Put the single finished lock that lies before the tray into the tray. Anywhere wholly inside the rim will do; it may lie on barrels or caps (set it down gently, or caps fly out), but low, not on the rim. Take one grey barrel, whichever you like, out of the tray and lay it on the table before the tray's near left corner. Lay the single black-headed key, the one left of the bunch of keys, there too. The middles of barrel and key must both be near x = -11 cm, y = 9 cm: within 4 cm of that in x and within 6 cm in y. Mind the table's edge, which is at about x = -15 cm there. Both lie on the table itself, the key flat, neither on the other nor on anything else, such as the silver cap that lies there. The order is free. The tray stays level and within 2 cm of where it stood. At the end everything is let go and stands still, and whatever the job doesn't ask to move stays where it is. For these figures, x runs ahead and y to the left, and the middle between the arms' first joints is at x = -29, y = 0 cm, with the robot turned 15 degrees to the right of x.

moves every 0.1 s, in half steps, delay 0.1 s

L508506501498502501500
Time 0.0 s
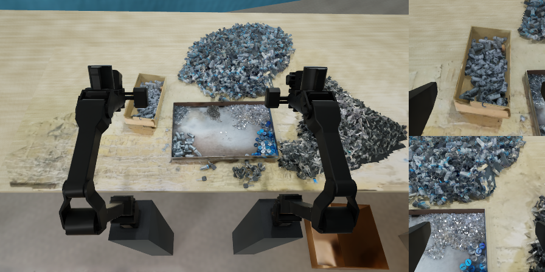C560 R573655381504562578600497497087 L436657384497564577600500504085

L532520505491512502500
L563542506482524504500
L591562502475534507500
L617576494469542512500
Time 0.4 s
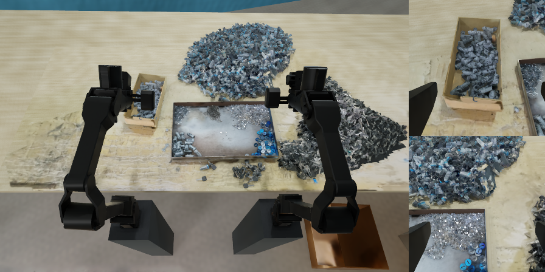C560 R573655381504562578600497497087 L444663384503570572600502493085

L635590478464550516500
L646596459462556520500
L647598438461560525500
L645598419461562528500
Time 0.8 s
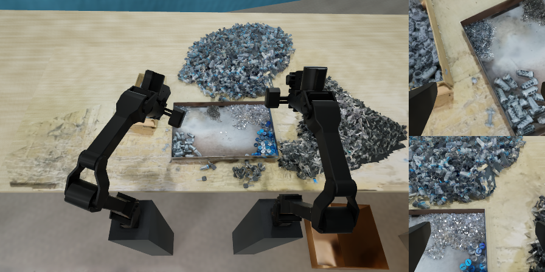C560 R573655381504562578600497497087 L472682377516587548590507457085

L628594404464562528500
L609588396468560530500
L590578391472556529500
L569566397478550527500
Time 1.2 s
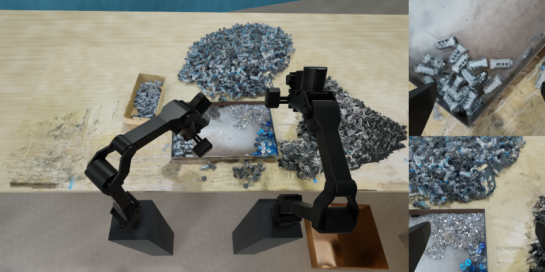C560 R573655381504562578600497497087 L497702356510598519562509422085

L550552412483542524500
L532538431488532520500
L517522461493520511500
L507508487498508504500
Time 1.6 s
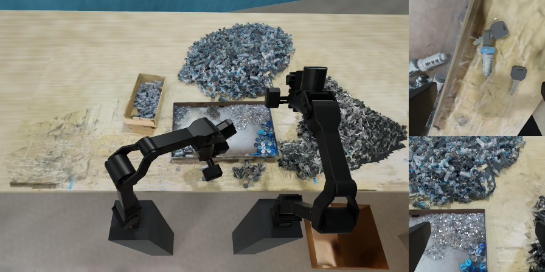C560 R573654381504562578600497497087 L505712339498600506537507407085

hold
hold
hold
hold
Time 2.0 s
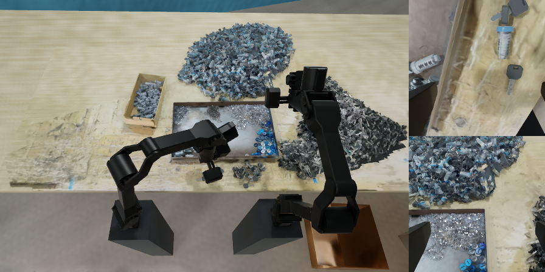C560 R573654381504562578600497497087 L506712338497600506535507407085

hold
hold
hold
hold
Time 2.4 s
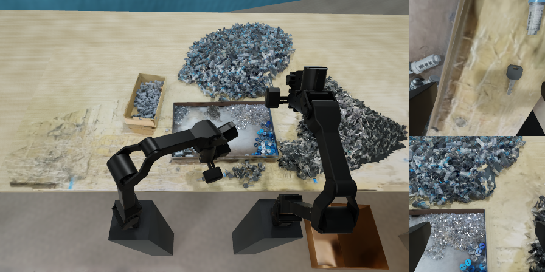C560 R573654381504562578600497497087 L506712338497600506535507407085

hold
L512502496497500500460
L522506493497500500460
L527508492496502501460
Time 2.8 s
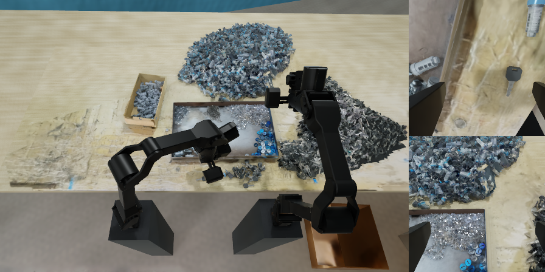C560 R573654381504562578600497497087 L507713338497600506535507407060

L528508493494502499480
L523506494
L523506494497500500500
L526506495497500500500
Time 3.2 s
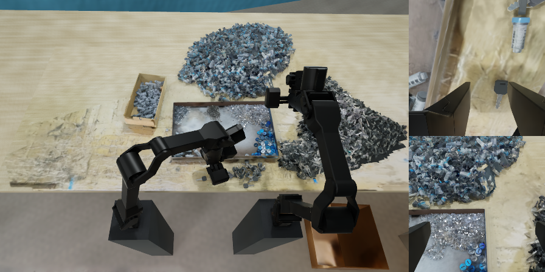C560 R573654381504562578600497497087 L512714336497600503534504406030

L528508493496502501500
L528510493494502499500
L523508494
L512516496
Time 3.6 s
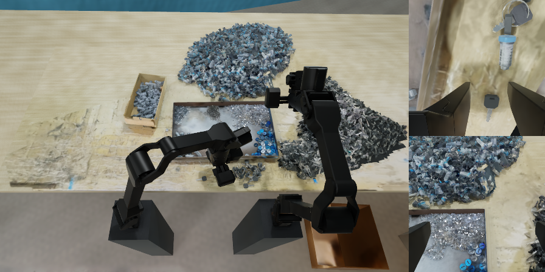C560 R573654381504562578600497497087 L517716335497600500533501406030

L503524500
L500530500
L500530500
L500530500
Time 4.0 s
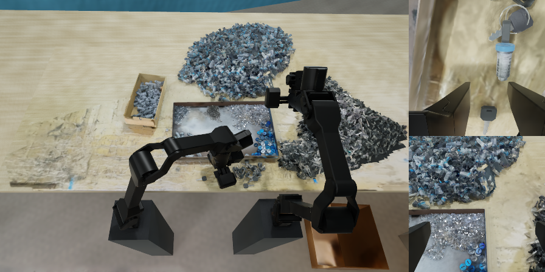C560 R573654381504562578600497497087 L518721334497600500533501406030

L498530501
L498520501
L500514500
L500514500
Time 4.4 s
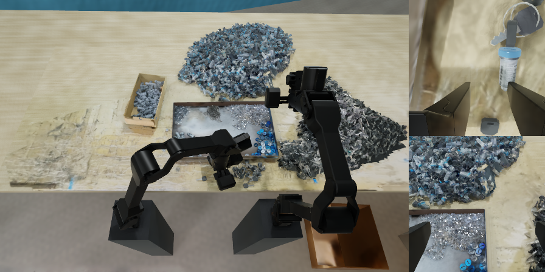C560 R573654381504562578600497497087 L519725334498600500533501406030

L497512500498500501470
L496510501498500501470
L494504502498498501484
L492500506
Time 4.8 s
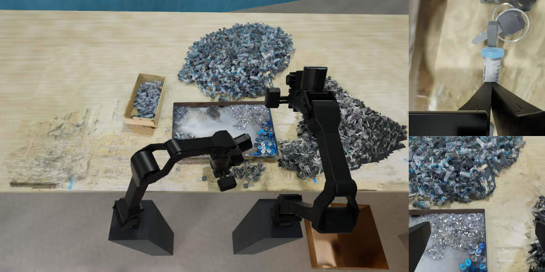C560 R573654381504562578600497497087 L520725333499600499532500405000

L492502503
L494504499
L496492501
L497480500
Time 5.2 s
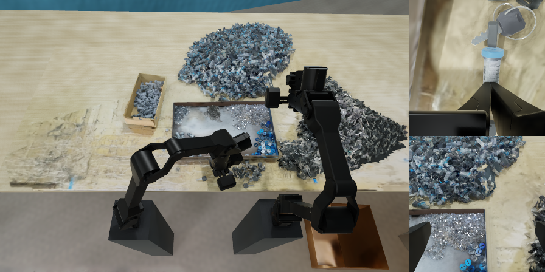C560 R573654381504562578600497497087 L519725334499600499534500406000

L498472501
L501470502
L501480502
L498480501
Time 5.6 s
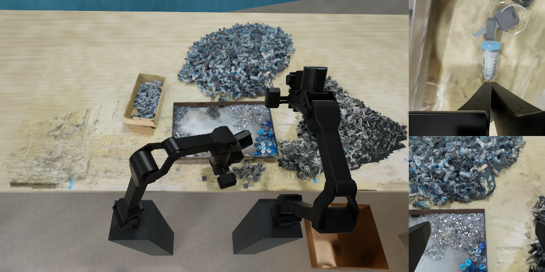C560 R573654381504562578600497497087 L519720334497600499534499406000

L498474501
L500468500
L500468500
L498478501
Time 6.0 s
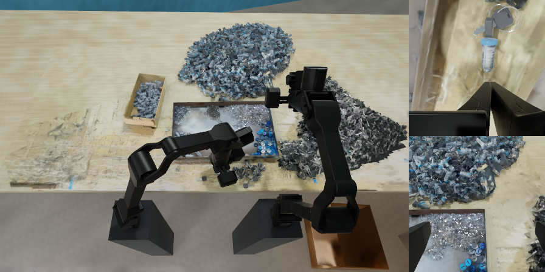C560 R573654381504562578600497497087 L519715334497600498534499406000

L500492500
hold
hold
hold
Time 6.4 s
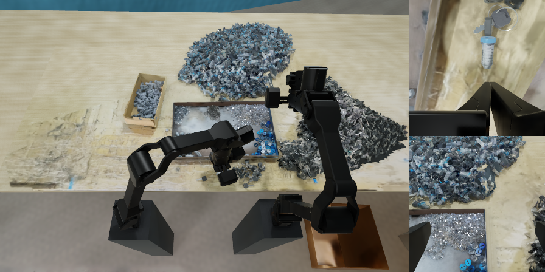C560 R573654381504562578600497497087 L519713334497600498534499406000

hold
L511506504503504500530
L519514505501506502530
L525516506501506502523
L521514504500506500500
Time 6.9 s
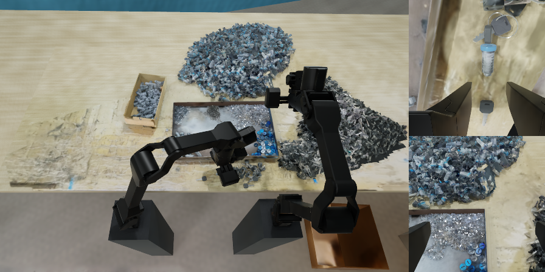C560 R573654381504562578600497497087 L521715335497600500532501405030

L511520501
L504526499
L500534500
L498532501
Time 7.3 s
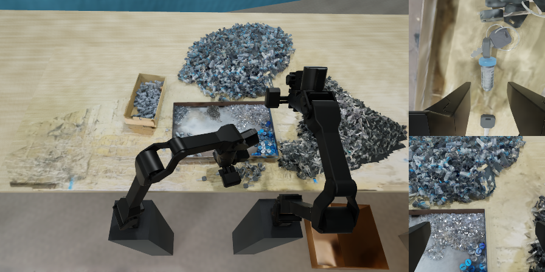C560 R573654381504562578600497497087 L523719335497600500529501404029

L500530500
L500530500
L500520500
L500514500
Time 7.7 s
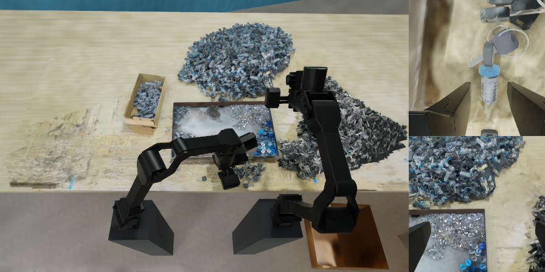C560 R573654381504562578600497497087 L523725335497600500529501404029

L499512498
L498510501500500500470
L498504501500500500470
L500500500500500500484
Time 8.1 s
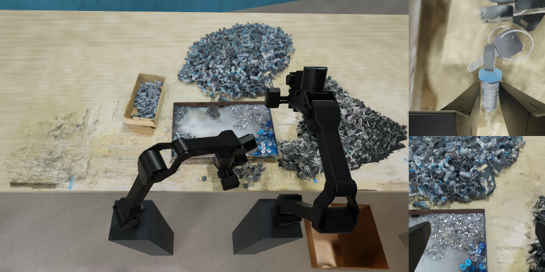C560 R573654381504562578600497497087 L523727335497600500529501404013

L499500498500500500489
L499500498500500500489
L498502501500500500489
L500488500
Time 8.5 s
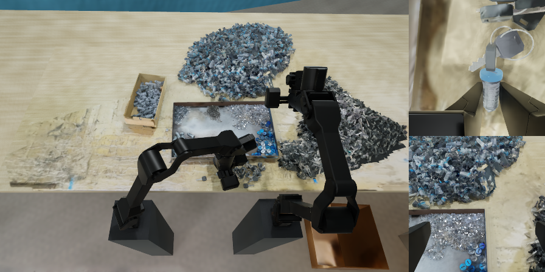C560 R573654381504562578600497497087 L523727335497600500529501404011

L500476500
L500468500
L500468500
L503480500
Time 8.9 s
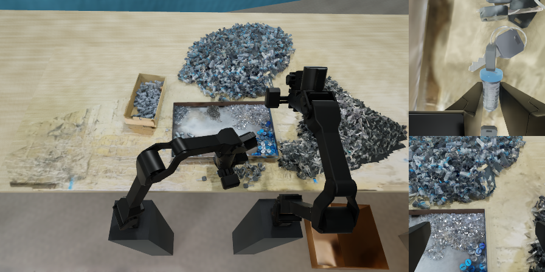C560 R573654381504562578600497497087 L523723335497600500529501404011

L503480500
L500474500
L497470500
L500470500
